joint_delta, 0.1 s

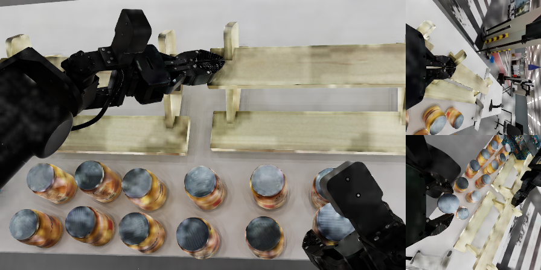R joints 32 -69 -1 -137 -62 47 -13, 283 -251 146, 40 28 -87, 56 -83 -1, 64. L joints -40 17 -49 -71 19 23 -30, 562 -64 151, 38 -75 -55, -89 -45 0, 0. Camera 158 -192 853, 35 19 -92, 4 -98 -19

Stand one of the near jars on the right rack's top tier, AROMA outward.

R526517398457382553415487 L494507481505508503504500
